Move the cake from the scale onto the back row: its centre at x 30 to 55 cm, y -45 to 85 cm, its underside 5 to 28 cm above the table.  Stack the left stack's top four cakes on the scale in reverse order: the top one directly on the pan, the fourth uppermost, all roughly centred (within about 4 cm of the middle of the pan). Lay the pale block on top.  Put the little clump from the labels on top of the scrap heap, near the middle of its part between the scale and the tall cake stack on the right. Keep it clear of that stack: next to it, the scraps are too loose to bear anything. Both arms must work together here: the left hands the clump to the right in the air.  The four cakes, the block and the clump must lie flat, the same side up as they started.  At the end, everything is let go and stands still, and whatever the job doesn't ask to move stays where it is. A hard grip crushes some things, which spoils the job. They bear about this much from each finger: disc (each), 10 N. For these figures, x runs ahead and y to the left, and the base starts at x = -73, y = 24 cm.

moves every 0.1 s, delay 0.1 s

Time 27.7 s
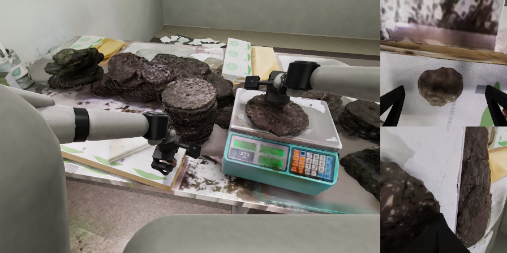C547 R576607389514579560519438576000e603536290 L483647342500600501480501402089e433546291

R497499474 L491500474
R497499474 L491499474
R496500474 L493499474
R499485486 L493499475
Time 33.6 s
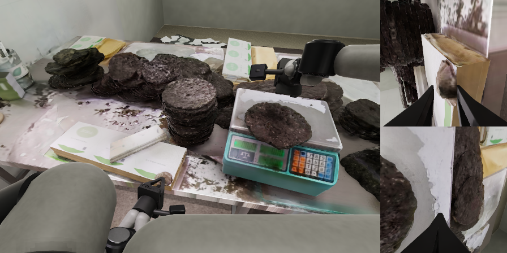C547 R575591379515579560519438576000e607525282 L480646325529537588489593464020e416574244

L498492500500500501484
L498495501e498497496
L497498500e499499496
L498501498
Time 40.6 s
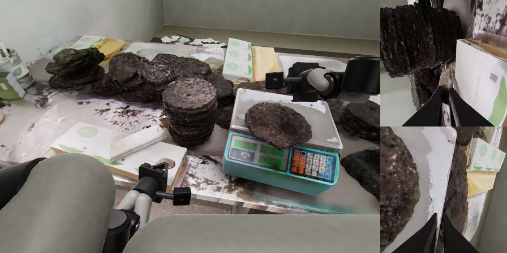C547 R576588373492569572500428569009e614520267 L484623329531537588488593465007e411561250

R506494491506490501505 L521466514504508498500
R505494491506490501500 L525469514504510497500
R505493491506489501500 L529469514504511497500
R506496493504493500500 L520478510503507498500
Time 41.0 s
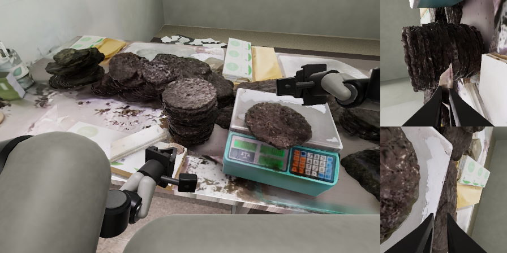C547 R576585370478563575490422562015e616518260 L492612334542531585487595471007e411555254

R508496495504494500505 L520477511503507498500
R504495494506491501505 L525475511502509497500e503493512
R505494493506490501500 L528468515504511497500e504492516
R506496495504494501500 L519478511503508498500
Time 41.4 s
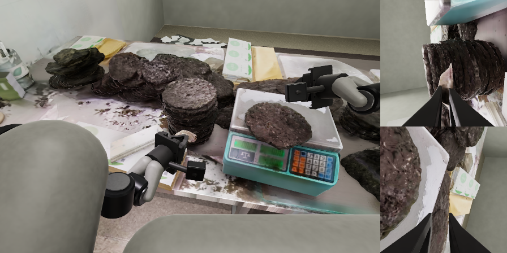C547 R576584367468557575484418556019e617517257 L501603339553526581488597477007e412554258

R504495496504493501505 L518481510502507499500
R502494495506491501505 L522479512502508498500
R505493495507490501500 L527470515504510497500
R505495496505493501500 L519479510503507498500e505495514
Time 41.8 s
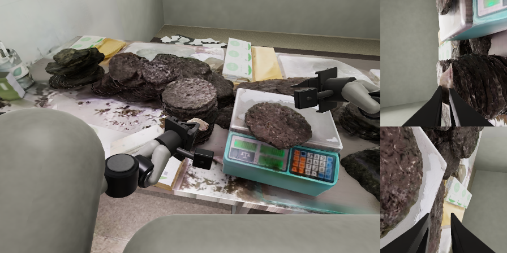C547 R577583364457552574479415548023e617517255 L509595343562521575488598482007e413554262

R503495497505493501505 L519482510503508499500e506494516
R500493496506490501505 L524479511503510498500
R501493496506489501500 L529471515505511497500
R499493495507488503500 L530474516504513497500
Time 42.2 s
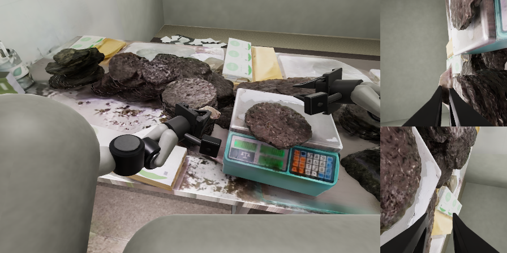C547 R577581362447547571475412539027e617518256 L517588348572516568489599488007e416554268

R496493494507487504500 L531479515503514496500
R496496496505491503500 L523483512502510497500
R492495497505491506500 L525486511502512497500
R488492496506488509500 L528488514502516497500
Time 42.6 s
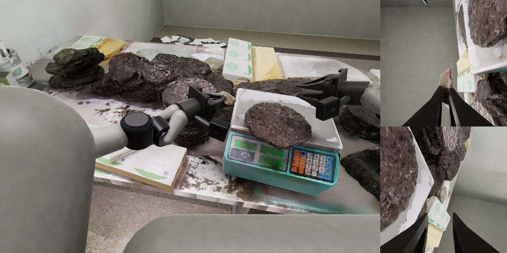C547 R576580360435538566474408528027e618520258 L526581353583510556492599494007e420559276

R486494497506487509500 L531487518502517496500
R483495497506487509500e508525510 L534486516502517495500
R482495499506488509500e512535506 L533488514502516495500
R483504494503490508500 L528489513502514496500
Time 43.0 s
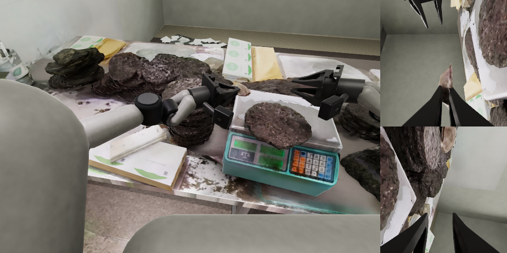C547 R570574361421523557481403513027e619527262 L537579360593505536496600497007e429564286

R491517491499493506500 L523489509503511497500
R488508495501491506500 L514491504502506498500e517511509
R485498498504490507500 L507494499502503499500e507511501
R485498499504492507500 L503499498
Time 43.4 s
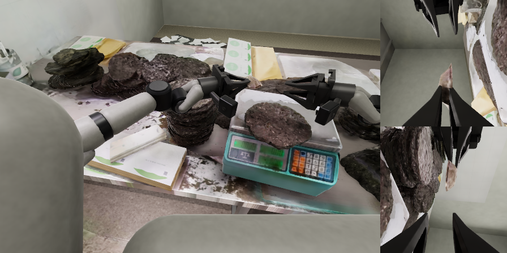C547 R565576359413515547488401508027e622539264 L543575364597500525500600500007e438568293

R493503498501496504500 L504502495
R494502498500496504500 L503500496
R495498501502496504500e498523502 L503500497
R494495502503496504500e498527502 L502499497
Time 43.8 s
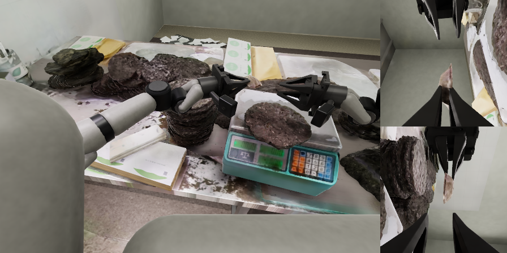C547 R562576358409508541493400504027e621547266 L543575364597500525500600500007e439569292

R493502499501496502500 L502499498e501506497
R492505497500496502500 Le501507497
R495501500501497502500
R496498501501497502500e494524501 L500498500
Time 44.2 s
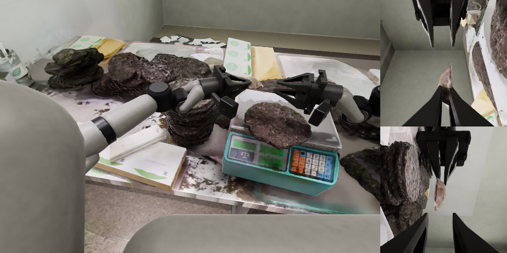C547 R559575358407503536497400502027e620555267 L544576363597500524500600499007e439571292

R498498501e496521500 L500498500
R498501500
R498505498 L499498501
hold
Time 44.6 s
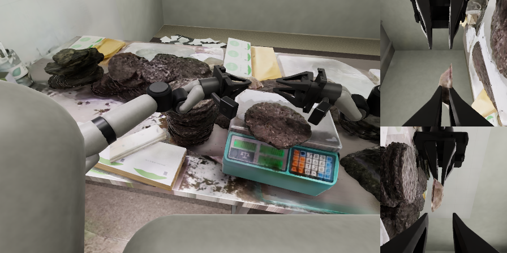C547 R559575359406502534498400500027e619561267 L544576363597500524500600500007e439571292

hold
hold
hold
hold
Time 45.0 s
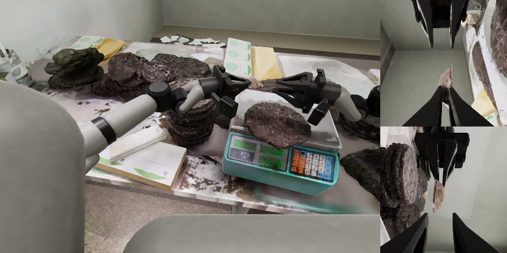C547 R559575359406502534498400500027e619561268 L544576363597500524500600500007e439571292

hold
R489499503
R481500506
R477500506e492519503
R482496505e492520502
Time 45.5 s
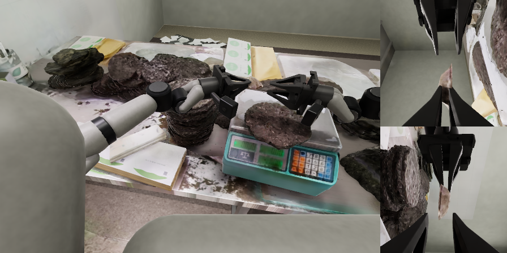C547 R554577360406503534497400502027e618563268 L544576363597500524500600500007e439571292

R486495504
R488501502
R489499503
R491498503e494511501
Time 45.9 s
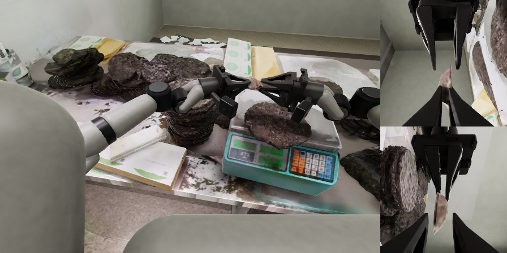C547 R550576361406502534498400501027e615568270 L544576363597500524500600500007e439571292

R492498503e494511501
R493496502
R493499500
R493499501
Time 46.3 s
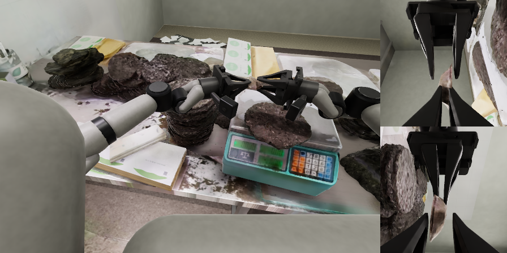C547 R547576363406502534498400500027e614571270 L544576363597500524500600500007e439571292

R493499501
R495499501501500500495
R498499501501501500495
R499498501501501500492
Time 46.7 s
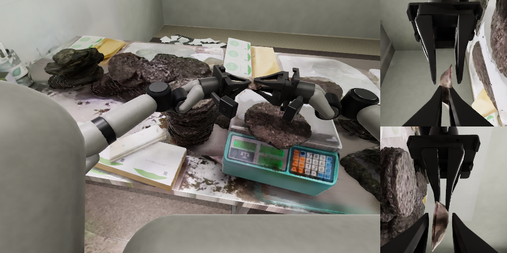C547 R545576362406501533499400501024e613572271 L544576363597500524500600500007e439571292

R499498500500500500492
R500498500500500500492
R500498501500500500493
R500499500500500500494
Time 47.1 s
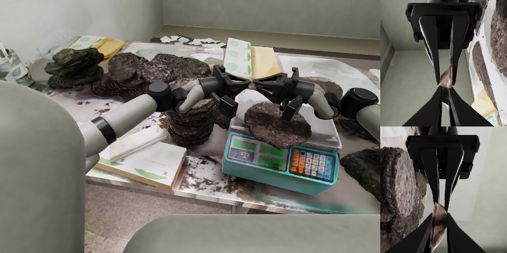C547 R545576363406501533499400501013e613572271 L544576363597500524500600500007e439571292

R500499500500500500495
R500499500500500500495
R500498500500500500495
R500499500500500500495
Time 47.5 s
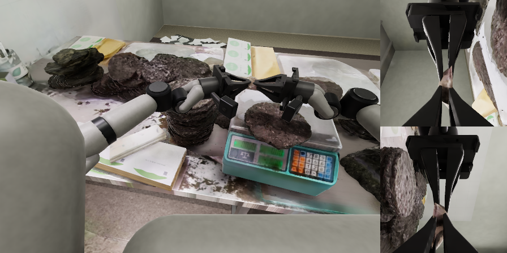C547 R545576363406501533499400501006e613572271 L544576363597500524500600500007e439571292

R500499500500500500495
R500499500500500500495
R500499500500500500506
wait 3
R500499500500500500508 L500499500500500500524
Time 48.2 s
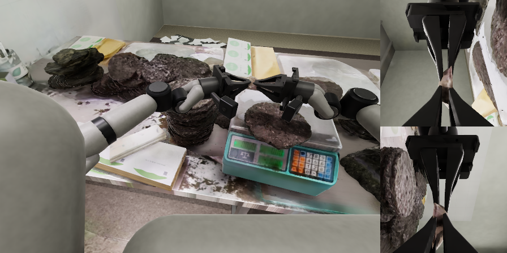C547 R545576363406501533499400501006e613572271 L544576363597500524500600500007e439571292

L500499500500500500524
L500499500500500500516
hold
hold
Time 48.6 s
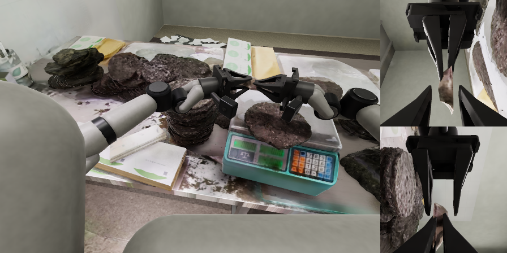C547 R545576362406501533499400501006e613572271 L544576363597500524500600500030e439571292

hold
hold
R507499498 L486499494500499500515
R514499496 L472500489500499500515
R517497495 L465503488499498501509
